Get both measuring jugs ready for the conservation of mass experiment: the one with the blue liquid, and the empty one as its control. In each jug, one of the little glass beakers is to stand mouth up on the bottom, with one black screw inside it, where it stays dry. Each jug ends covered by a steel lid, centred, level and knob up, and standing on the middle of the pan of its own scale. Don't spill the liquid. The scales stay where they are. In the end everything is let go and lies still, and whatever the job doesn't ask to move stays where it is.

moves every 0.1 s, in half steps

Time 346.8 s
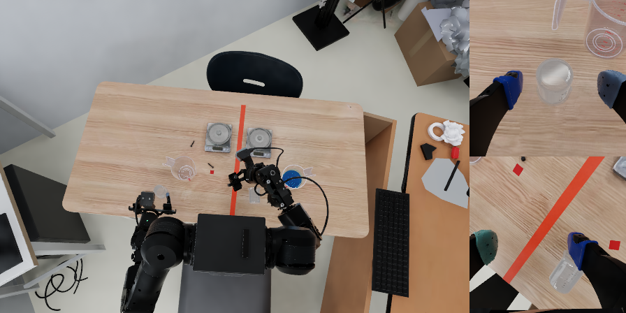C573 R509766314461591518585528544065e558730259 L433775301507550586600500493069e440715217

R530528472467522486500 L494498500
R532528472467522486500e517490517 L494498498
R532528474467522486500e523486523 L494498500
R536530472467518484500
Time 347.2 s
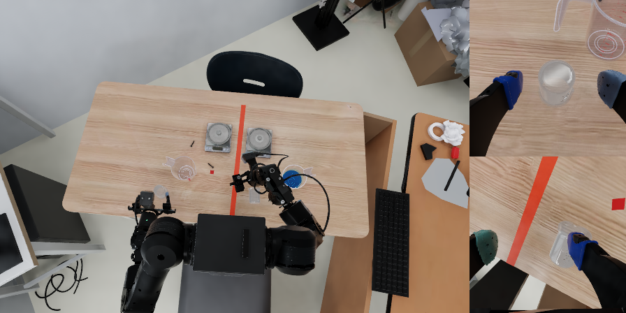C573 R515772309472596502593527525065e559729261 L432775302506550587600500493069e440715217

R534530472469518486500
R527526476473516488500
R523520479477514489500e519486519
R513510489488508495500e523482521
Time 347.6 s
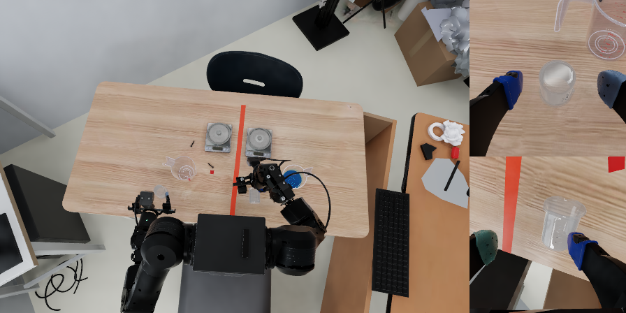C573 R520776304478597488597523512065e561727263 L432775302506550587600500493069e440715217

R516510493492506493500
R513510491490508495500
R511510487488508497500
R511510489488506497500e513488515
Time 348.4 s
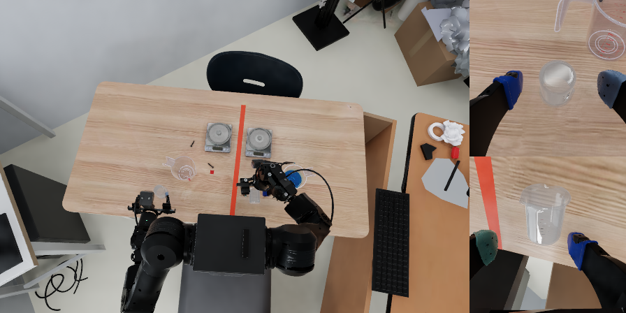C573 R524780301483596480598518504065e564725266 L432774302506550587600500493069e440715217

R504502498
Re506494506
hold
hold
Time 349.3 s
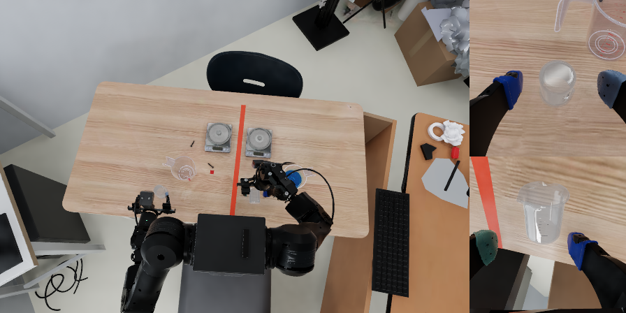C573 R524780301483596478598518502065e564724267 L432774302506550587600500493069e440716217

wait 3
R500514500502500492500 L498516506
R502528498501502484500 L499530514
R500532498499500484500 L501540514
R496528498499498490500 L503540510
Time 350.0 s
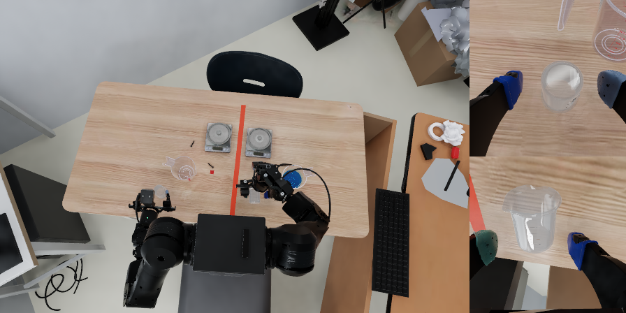C573 R525785300491597478600509501065e563725268 L431779304505549587600501494069e440719221

R498522502502500492500 L502534506
R498518500 L504528504
R496514500500500496500e497498510 L504524502
R498514498e497498510 L506522502
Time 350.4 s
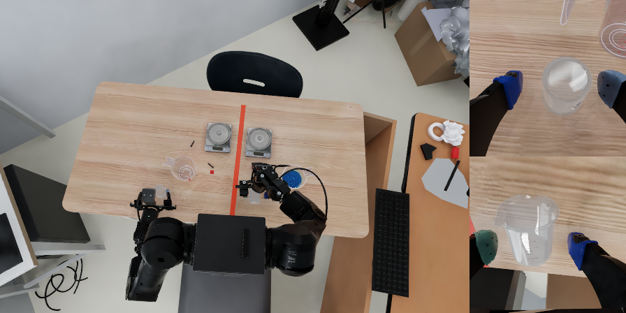C573 R525788300495597478600505500065e561725269 L431783306504549587600501494069e440722224

R498514500500498496500 L506520500
R498514500500498496500 L506520502
R494512500502498496500 L506522502
R498508502 L506516500
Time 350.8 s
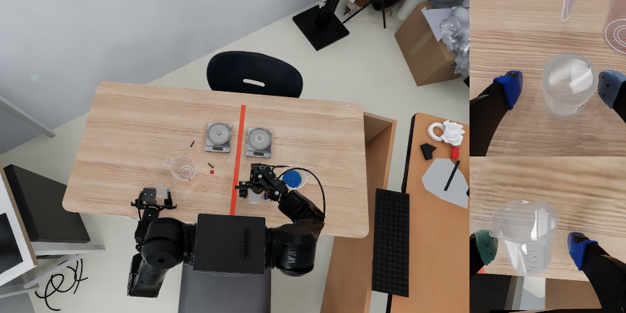C573 R525790300498598478600502500065e560725270 L431786307504549587600501494069e441723226

R496504500500500500464 L508510496498502498460
R496502500500500500464 L506508496498502500460
R496500500500498500477 L506506496498502500473
R496500500500498500485 L506506498498502498485
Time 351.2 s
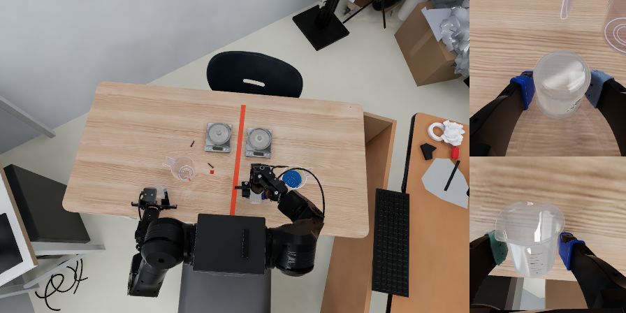C573 R526791300498597478600502500044e559725270 L431786307505549587600501494044e441723226

R496500500500500500485 L506506496498502498485
R496500500500500502485 L506506498498500500485
L504504498
L504504498
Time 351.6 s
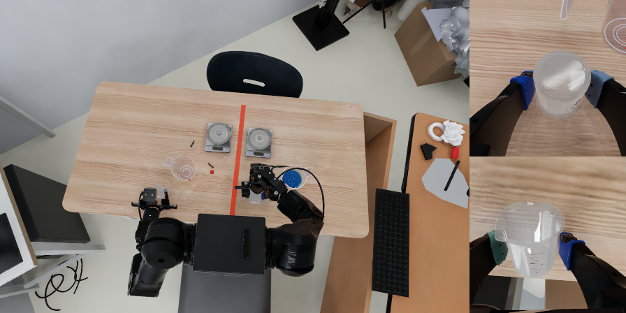C573 R525791300498598478600502501044e560725270 L431786307504549587600501494044e441723226

L504504498
L504504498
L504502498
L504504498
L502504498
L502502498
R494484504508498502490 L504484500498502498490
R491468509514496503490 L506464500496502496490
R481470509522494507490 L510438505493500486490
R481482509528492506490 L511418515493498480490
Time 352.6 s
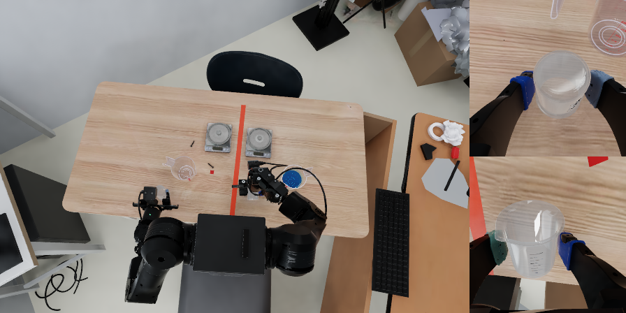C573 R522786303495599491600505505044e561725269 L434781306509556583600493494044e440720222

R484490501518494505490 L509434519497500486490
R482490505520494507490 L513438517493500482490
R481490511531492508490 L519434515484500475490
R486494501518494505490e494514462 L513442517495502484490
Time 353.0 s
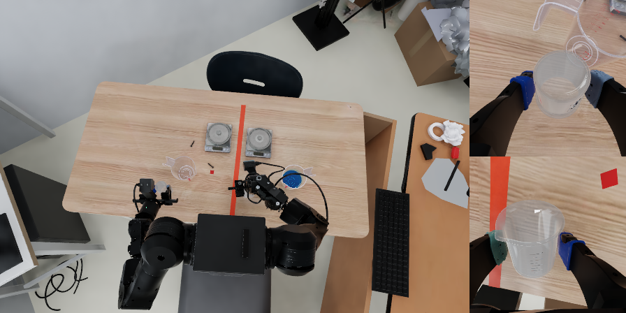C573 R518784306491599509599508511044e562726264 L439770308518561577597478495044e437716220

R486494501518494505490e487518459 L515444519495500484490
R477492509527494510490 L521442515484498473490
R468488508533490512490 L534430526486500469490
R470488508535490510490 L538436528486500471490
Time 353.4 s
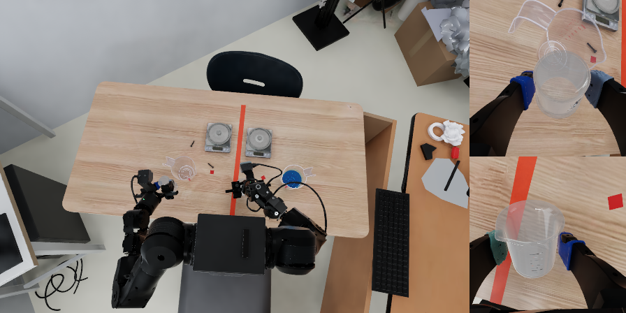C573 R513782309484594529598511518044e561729256 L445762309530566568591458500044e434715221

R473488510535490510490e489510453 L544448529484500471490
R472492508533490510490e485510451 L546452531484500471490
R472492508531492512490 L554462533484500469490
R473492510533490510490 L560470530484500467490
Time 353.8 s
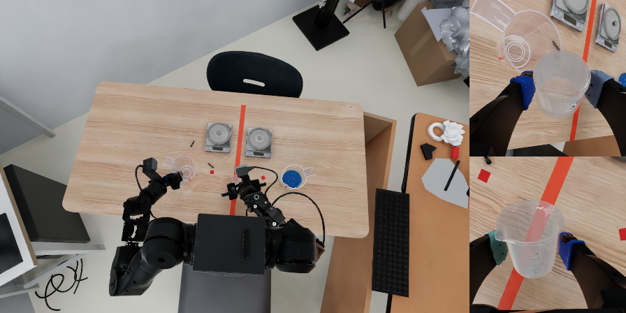C573 R508779312474582551595513528044e559730249 L455755314545567559579440508044e431719229

R475496510533490508490 L564478532482500467490e519546551
R474502508533490508490 L564484532482500467490e533552554
R472504504533490508490 L566490534482498465490
R474506504531490508490 L564494532480498467490
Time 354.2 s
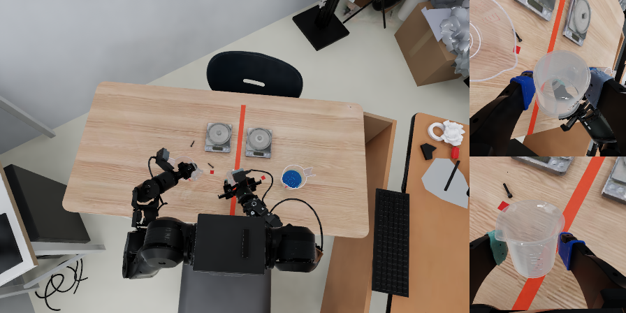C573 R502777316465563569592511537044e557731246 L469753319561563548564425517044e436727239

R472510506531488508490 L566496532480498467490
R474514508532490506490 L566496534480498465490e559538554
R486516501516494503490e480506495 L539498522487498479490e556530533
R486518501516494503490 L540496524489496479490
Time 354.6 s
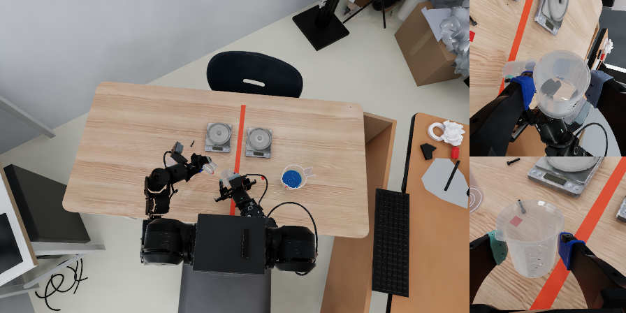C573 R497778317457547577589508545044e553732245 L481753324573556540549417527044e445733248

R483514509528492506490 L546498529482494473490
R490520503516494503490 L537498522487498479490
R492520504514496501490 L533498518489498481490e542510527
R485512509520494505490 L535500522487496481490e546510527
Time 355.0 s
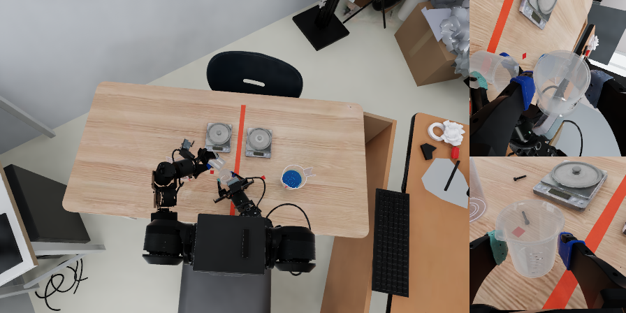C573 R494780319452532582587505549044e549733247 L490753327580548535537414535044e451735254

R484518507518494503490 L540496524487496477490
R494516504510496499490 L517500517493496488490
R496516502506496498490 L517500511493498490490
R496512502506498500490 L519500511493498488490
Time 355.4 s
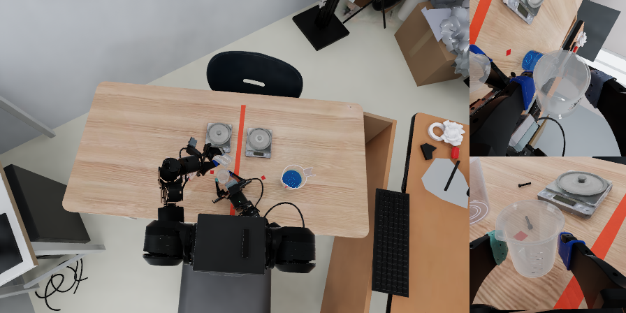C573 R493782320450524583586502551044e544734250 L495753330584543533529413541044e456736258

R496514502 L519498513493498488490
R498512500502498498490 L515500511493498490490
R498510502504498498490 L511498511496496492490
R498512502 L504498508498496494490
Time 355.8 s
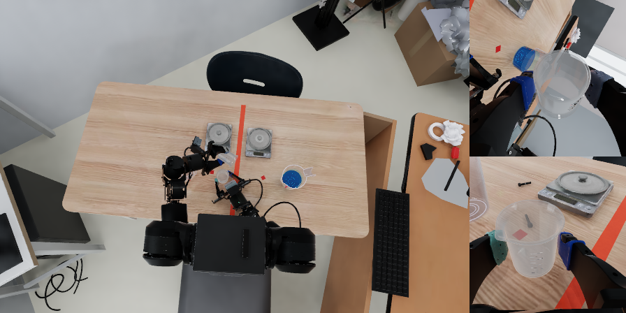C573 R492784320450522584586501551044e542734252 L498753331587540531524413544044e458736260

R498516500 L500498506
R500518500 L496498506
R500514500 L496496504
R500506500500498500519 L496496504
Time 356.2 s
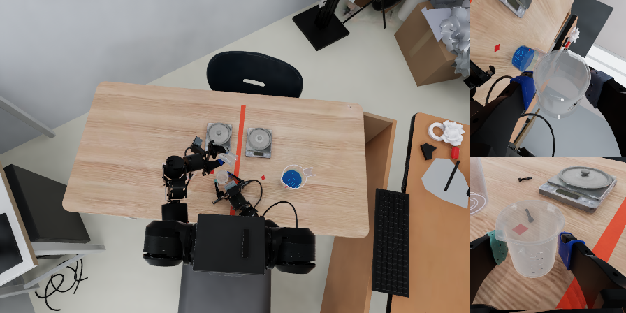C573 R492787320449521584586501552046e539734254 L499753331587539531523413544044e458736260

R500502502500498500519 L496496504
R502502502500500498514 L496500504
R500504500
hold
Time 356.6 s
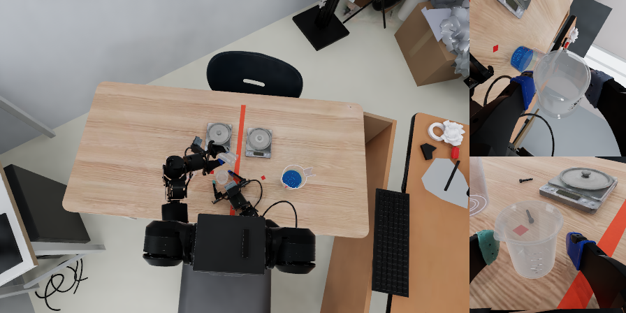C573 R492787320449521583585501552061e539734254 L499753331587539531523413544044e458736260

hold
hold
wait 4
R506484494500500500506
R509466487500500500506
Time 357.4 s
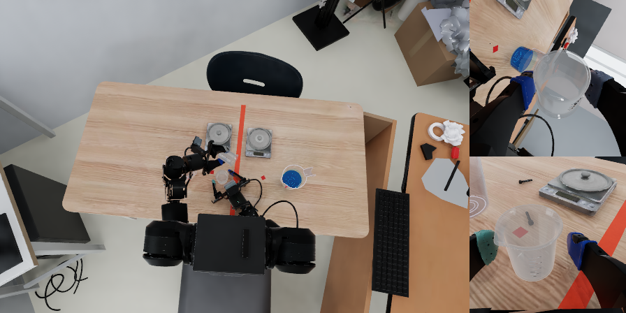C573 R492785320449521584586500552065e541734253 L498753331587539531523413544044e458736260

R513440477500498504500
R512428469498496504500
R515422479499486512460
R515428491495476520460
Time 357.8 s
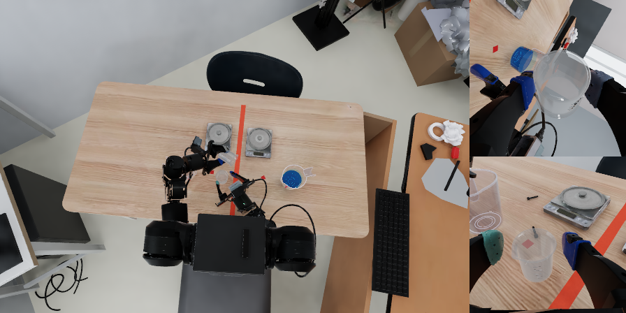C573 R495772315443521579582506558044e554731246 L498753331587539532523413544044e458736260

R524438501493474520469
R526440506493474520488
R527438510495474520500
R527440510495474520500
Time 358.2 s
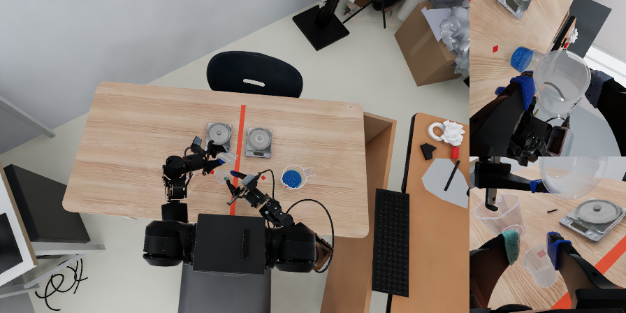C573 R500762315426516565567521571023e565727248 L498753331587539532523413544044e458736260

R527442508493474520500
R527442508493474520500
R525444511495476518500
R523450509497478516500
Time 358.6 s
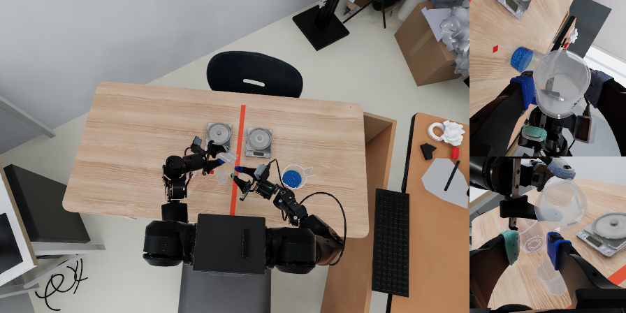C573 R504751316413507550549534580023e572722251 L498753331587539532523413544044e458736260

R514470505498488508500
R508490505e511490509
hold
hold
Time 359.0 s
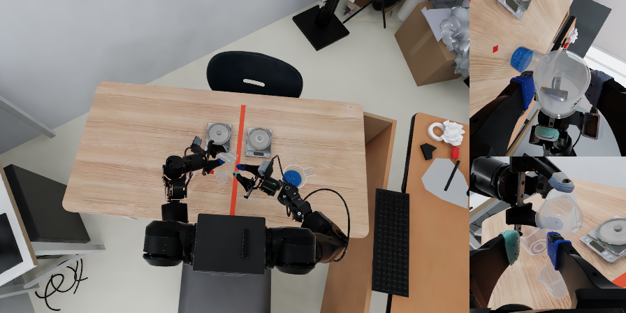C573 R505749317412507546545536582023e573721253 L498753331587539532523413544044e458736260

hold
hold
R491500509
R479502515
R481502513
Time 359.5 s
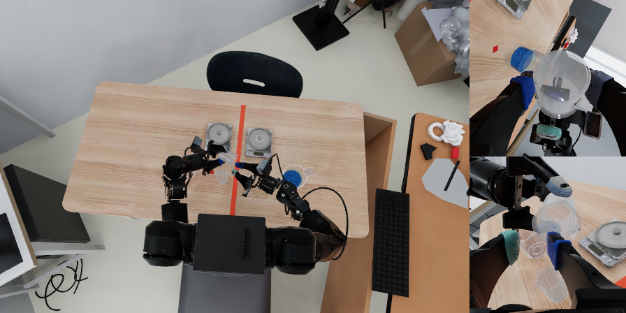C573 R504749319412506547546535582023e573722255 L498753331587539532523413544044e458736260

R481504509
R483506509e497498522
R481504509e498498526
R486504505
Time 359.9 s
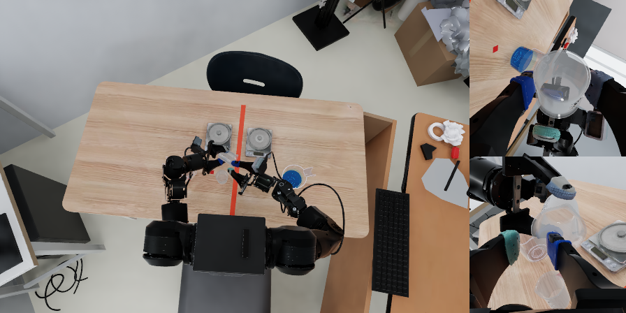C573 R501750320412507547546535582023e571722258 L498753331587539532523413544044e458736260

R491502509
R487500509
R485502509
R484504507
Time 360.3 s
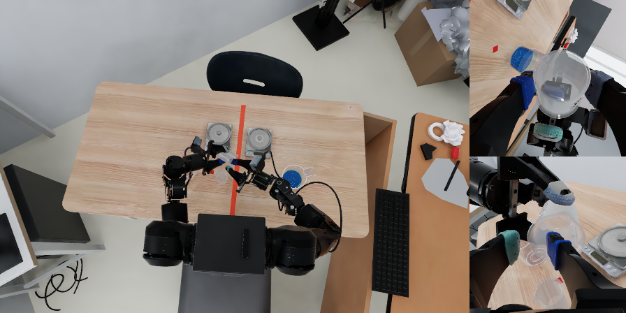C573 R499750322412506547546535582023e570723260 L498753331587539532523413544044e458736260

R490504503500500500478e499496514
R496502500500500500478e503494512
R498502496500498500490
R498502496498496500494
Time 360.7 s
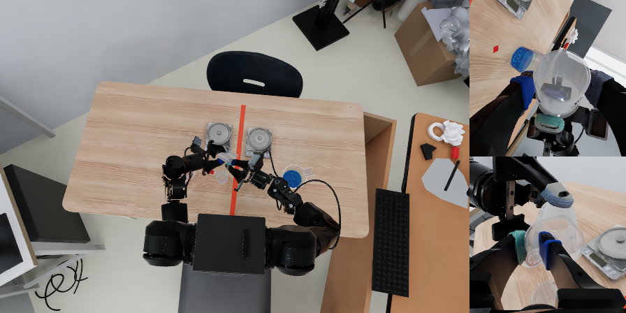C573 R498750323412506548547535581007e570722261 L498753331587539532523413545044e458736260

R496502494498496500494
R496500494498498500494
R498500496
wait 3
L500498500500500500521
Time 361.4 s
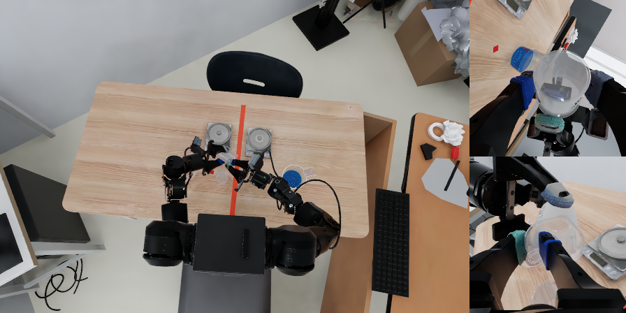C573 R498750323412506548546536581007e570722261 L498753331587539531522413545047e458736260

L500498500500500500521
R498502498502500500495 L500500500500500500515
R502500504502502500495
R502500506502502500495
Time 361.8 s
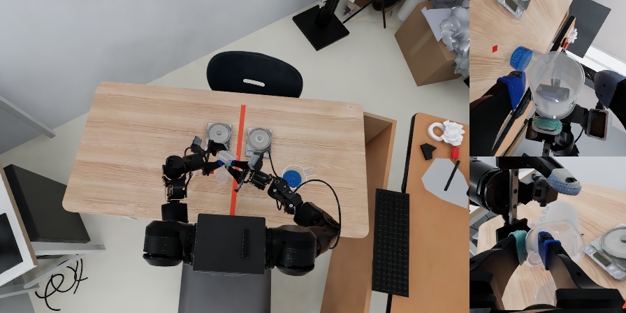C573 R497750322412506546545536582006e570722261 L498753331587538532522413544064e458736260

R502500504
hold
R520498493498502498495 L480498503
R535498482496502496495 L460494506
R551498483487504485495 L444498507502506508500
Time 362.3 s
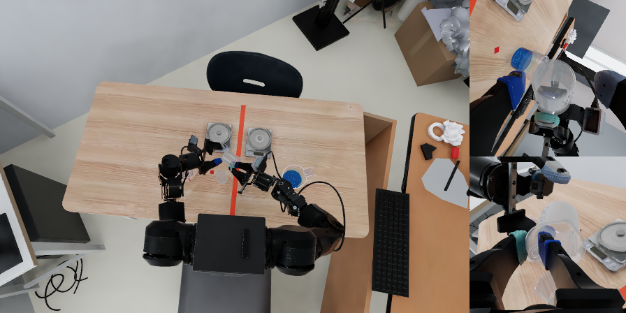C573 R502750320412510547547537580006e574720259 L494752332587539531523413544064e455735261

R555498489479506477495 L444504503505514514500
R554492493478506475495 L468512494507520522460
R550492493476506473495 L491520487508524526460
R548492493476506473495 L509524481508528526472
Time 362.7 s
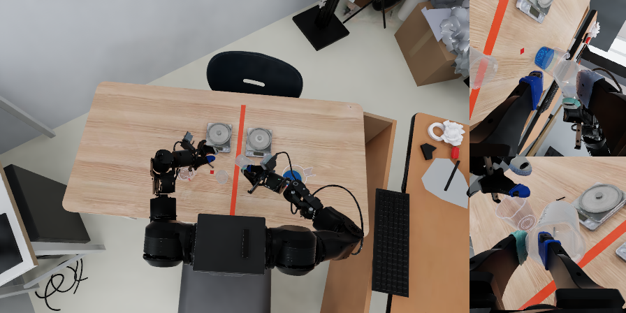C573 R513752318419535547558541570006e582711256 L489755331584550522541416534028e449734264

R548490497476506475495 L509522483510528527491
R548490499478506475495 L509522481510528527500
R548492499478506473495 L511520481510530527500
R548492499476506473495 L509518483512530527500
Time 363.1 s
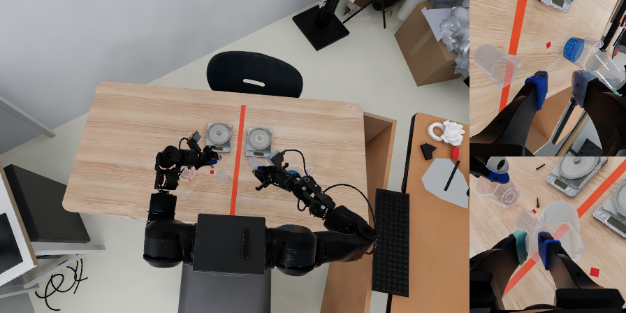C573 R523752317430558542569541560006e587703255 L491759328576564511562424519023e446732267

R548492499476506473495 L509518485512528527500e471484520
R550494501478506473495 L509520483510528527500e467482520
R550496501478506473495 L507520484510528529500
R550498501478506471495 L509518483512528527500
